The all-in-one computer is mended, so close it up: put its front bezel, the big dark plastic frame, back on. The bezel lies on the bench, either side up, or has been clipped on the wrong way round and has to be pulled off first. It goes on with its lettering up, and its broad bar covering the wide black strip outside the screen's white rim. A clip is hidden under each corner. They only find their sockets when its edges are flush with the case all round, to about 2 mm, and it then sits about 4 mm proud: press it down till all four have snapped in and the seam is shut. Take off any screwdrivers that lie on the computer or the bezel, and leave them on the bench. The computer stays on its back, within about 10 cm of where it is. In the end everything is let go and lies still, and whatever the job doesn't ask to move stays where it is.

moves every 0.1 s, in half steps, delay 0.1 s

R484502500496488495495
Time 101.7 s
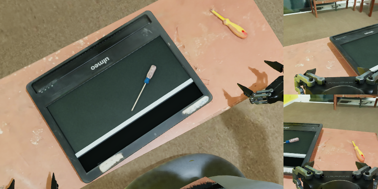C577 R574744323446557562576502565103e630704188 L427745251487559580599500517104e499706125

R470504500493476492495
R461504504492470489491e592482591
R460510503489468487493e596472607
R459510500490466485490
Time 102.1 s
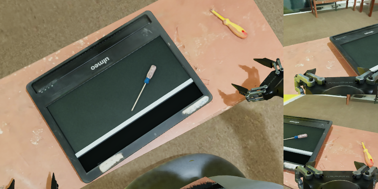C577 R567745323440563549564501577096e642702200 L427745251487559580599500517104e499706125

R458508502492466486493
R458508502492466486490e566458629
R460508503492466486493e568432642
R464510503493466483490
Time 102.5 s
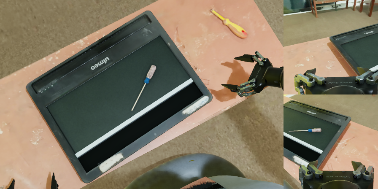C577 R558746323437572529542501591085e656695226 L427745251487559580599500517104e499706125

R463510505495466484493
R461510504497468485490
R461508504498468483493e507390654
R461506504498466483490e490332677
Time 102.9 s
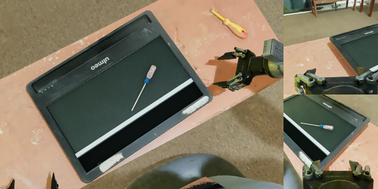C577 R549748322440579511519501598073e662678256 L427745251487559580599500517104e499706125

R467512507499466481493
R470514509500468479490
R469518503501464478493e372336642
R465516501502464480490
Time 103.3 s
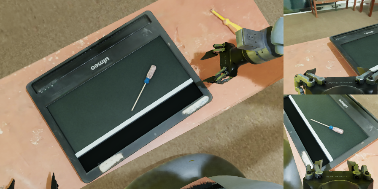C577 R540749323449586496494501600062e649637292 L427745251487559580599500517104e499706125

R464512503502468483493
R460508506504468484490
R459508505506466485493
R458508507507466483490
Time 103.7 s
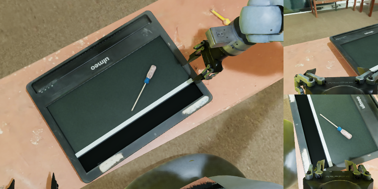C577 R532751323462592487470501595051e627624308 L427745251487559580599500517104e499706125

R459508507507466483493
R458506509509466487490
R458506509509466487493
R458506507509466487495
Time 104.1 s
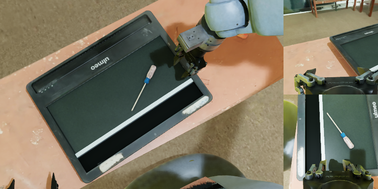C577 R524752323477596485447501585040e607619316 L427745251487559580599500517104e499706125

R455506507511466488500
R456506506511468488500
R456506506511468488500
R455506507513466489500e425500504
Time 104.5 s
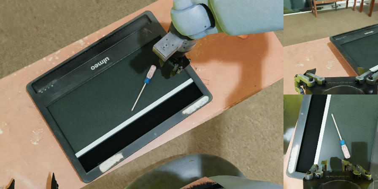C577 R516754324489599488428501569037e588616319 L427745251487559580599500517104e499706125

R455506507514466492500e431504501
R459504505513470493500
R464504503511472492500
R473504503507480495500
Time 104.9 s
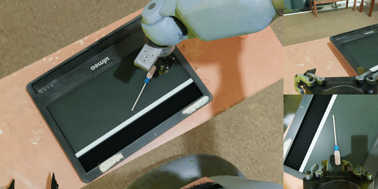C577 R508755325498600496414500550037e574616319 L427745251487559580599500517104e499706125

R480502503505488498500e486514504
R492502502503494499500e502514508
R496500498
hold
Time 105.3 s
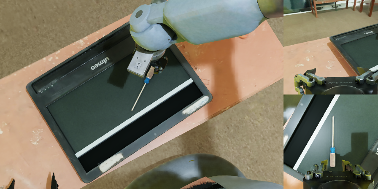C577 R504755325500600499410500543037e570617319 L427745251487559580599500517104e499706125

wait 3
R503518504
R505534503
R507528499499502497500
R504522500e507528513
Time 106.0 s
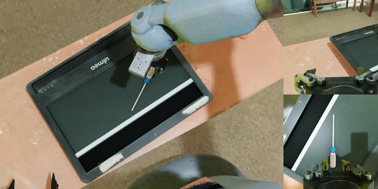C577 R505759325500600499410500543037e570620320 L427745251487559580599500517104e499706125

R502524501e510532515
R504526497
R501518498
R499514502
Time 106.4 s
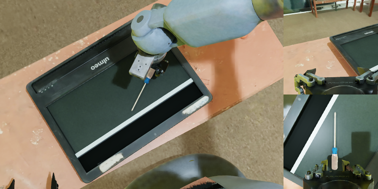C577 R506763325501600498410501544037e570624322 L427745251487559580599500517104e499706125

R500514500
R500514500e507520508
R500514500e509522509
R501508498
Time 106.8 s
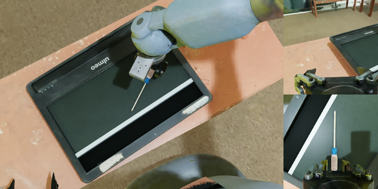C577 R506766325501600499410501543037e570627323 L427745251487559580599500517104e499706125

R500506500
R499508502
R500506500
hold
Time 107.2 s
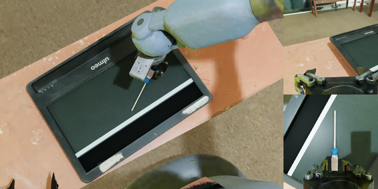C577 R506767325501600498410501544037e571629323 L427745251487559580599500517104e499706125

R500502500500500500463
R500502500500500500463
R500502500500500500476
R500500500500500500485
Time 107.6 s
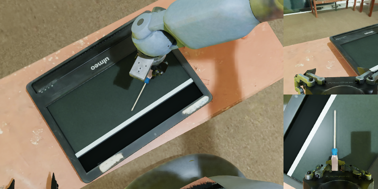C577 R506767325501600498410501544016e571629323 L427745251487559580599500517104e499706125

R500500500500500500485
R500500500500500500485
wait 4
R504482505500498500490
R509462509500496500490
R530458528502488501490
R548466542500480500490
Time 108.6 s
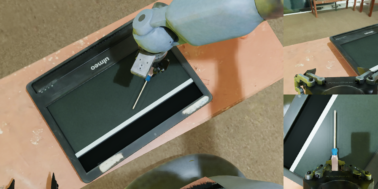C577 R507763327500600499409501541016e574626323 L427745251487559580599500517104e499706125

R571482557498472499490
R579490573500468500490
R589496583501468498490
R585496583502466501490e567508498
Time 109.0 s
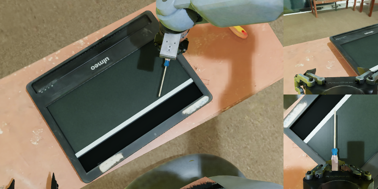C577 R521760339501600498402501519016e584622322 L427745251487559580599500517104e499706125

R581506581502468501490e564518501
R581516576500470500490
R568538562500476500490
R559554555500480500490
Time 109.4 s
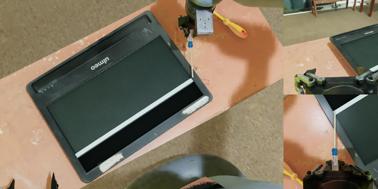C577 R538762355501600499400501493015e594625322 L427745251487559580599500517104e499706125

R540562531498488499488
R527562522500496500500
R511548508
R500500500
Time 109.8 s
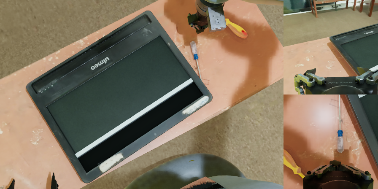C577 R545774361501600499401500485000e595633324 L427745251487559580599500517104e499706125

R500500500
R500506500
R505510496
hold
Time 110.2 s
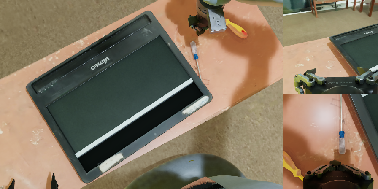C577 R545775361501600498401501485000e595634324 L427745251487559580599500517104e499706125

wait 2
R498488492500500500521
R493476483500500500521
R490474467500498500532
R491480458500498500519
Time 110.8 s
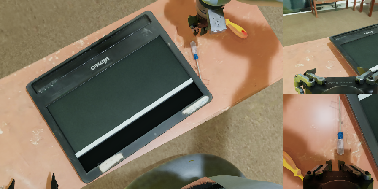C577 R545772359501600499401501485021e596632324 L427745251487559580599500517104e499706125

R490492451497498501511
R491502454
R495504468
R497512480
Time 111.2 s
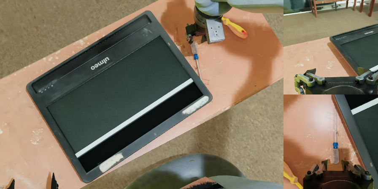C577 R542771351501600499401500484035e597630323 L427745251487559580599500517104e499706125

R498520487
R498522487
R499518493
R499514497
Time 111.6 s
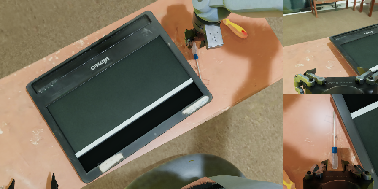C577 R542774349501600498401500484035e596631323 L427745251487559580599500517104e499706125

R500514500
R498514499
R498510499
R500508500
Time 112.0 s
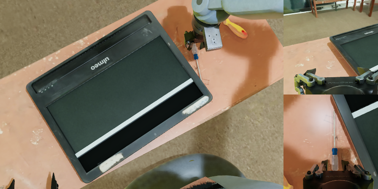C577 R542777349501600498401500484035e595633324 L427745251487559580599500517104e499706125

R499508502
R498506499
hold
R497500501501498498464
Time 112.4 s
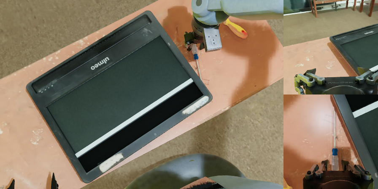C577 R542778349501600498401500484035e595634324 L427745251487559580599500517104e499706125

R500500500501498498464
R500500500500500500477
R503502499500500500484
R501502498500500500484
